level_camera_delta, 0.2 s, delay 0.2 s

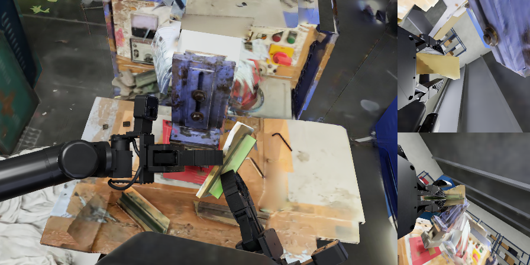R 95 578 341, -39 -30 87, 46 75 47, 6. L 90 551 367, 87 -43 -24, -49 -72 -49, 75. Camera 855, 5 79 61, 100 -6 0

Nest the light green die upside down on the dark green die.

R500500500499500500521 L500500502500500500460
